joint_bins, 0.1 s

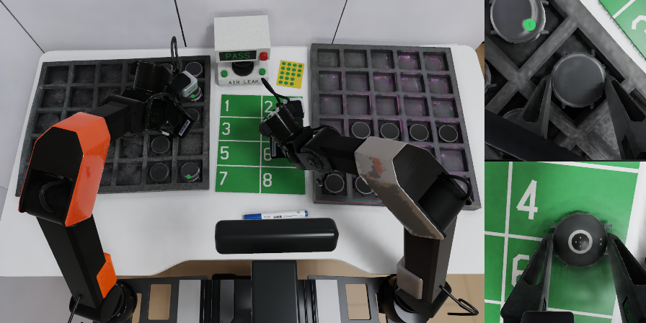R joints 44 117 -71 15 -23 34, 352 -83 16, 54 4 -84, 6 -100 0, 46. L joints -17 114 -74 16 -14 23, 408 157 42, 38 -38 -84, -70 -72 1, 46. Camera 9 25 790, 35 1 -94, -2 -100 -2

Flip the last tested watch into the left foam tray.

128 128 128 128 128 128 85 128 128 128 128 128 128 91
